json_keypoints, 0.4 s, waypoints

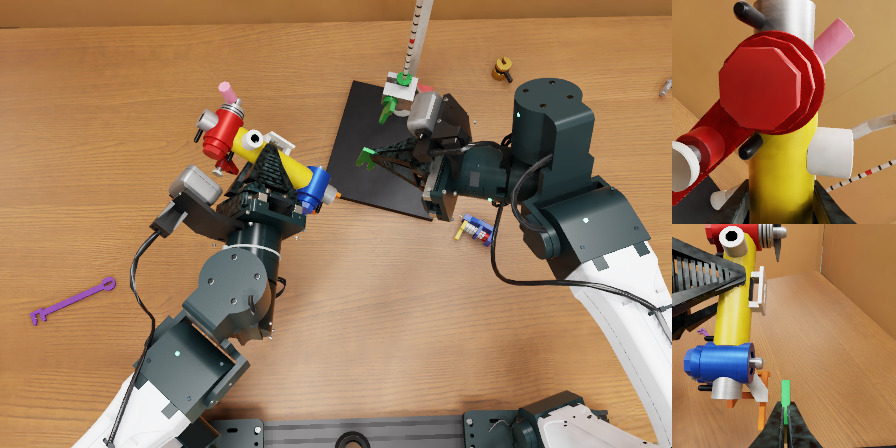R 307 -18 351, 32 89 -32, 94 -34 -1, 3. L 306 111 355, 99 -10 -7, 0 -58 81, 28. Camera 34 43 928, 32 -1 -95, -3 -100 0
{"right": {"points": [267.9, -124.6, 388.5, 295.8, -13.6, 350.7, 317.7, -21.7, 350.4]}, "left": {"points": [186.6, 123.1, 362.8, 305.7, 97.4, 374.1, 305.8, 125.1, 335.3]}}

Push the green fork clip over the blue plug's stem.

{"right": {"points": [256.1, -110.5, 389.2, 286.9, 0.4, 353.7, 305.5, -6.8, 353.1]}, "left": {"points": [185.9, 110.7, 332.3, 305.5, 97.1, 331.0, 305.0, 108.7, 314.7]}}
